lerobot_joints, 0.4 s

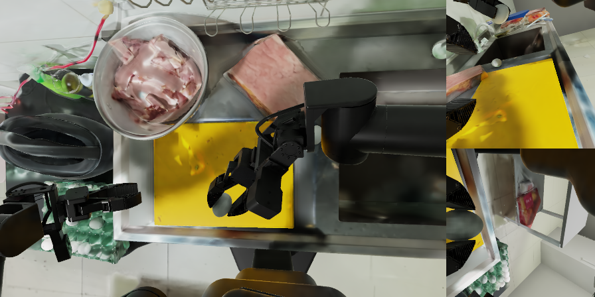R joints -94 -32 105 -118 -42 -11 50, 169 115 440, -63 56 -54, 45 83 34, 41. L joints 81 59 78 -120 -96 -70 58, 181 341 393, 13 -84 -52, 19 54 -82, 61. Camera 299 7 1081, -1 16 -99, 1 -99 -16
{"right_j1.pos": -93.7, "right_j2.pos": -32.1, "right_j3.pos": 104.5, "right_j4.pos": -117.5, "right_j5.pos": -41.6, "right_j6.pos": -11.1, "right_j7.pos": 50.0, "right_grip.pos": 39, "left_j1.pos": 80.8, "left_j2.pos": 58.9, "left_j3.pos": 77.9, "left_j4.pos": -120.1, "left_j5.pos": -96.3, "left_j6.pos": -70.0, "left_j7.pos": 57.5, "left_grip.pos": 58}

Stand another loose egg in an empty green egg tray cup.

{"right_j1.pos": -76.9, "right_j2.pos": -25.3, "right_j3.pos": 97.7, "right_j4.pos": -121.5, "right_j5.pos": -40.4, "right_j6.pos": 9.5, "right_j7.pos": 28.1, "right_grip.pos": 33, "left_j1.pos": 81.0, "left_j2.pos": 58.9, "left_j3.pos": 77.9, "left_j4.pos": -120.1, "left_j5.pos": -96.2, "left_j6.pos": -69.9, "left_j7.pos": 57.5, "left_grip.pos": 59}
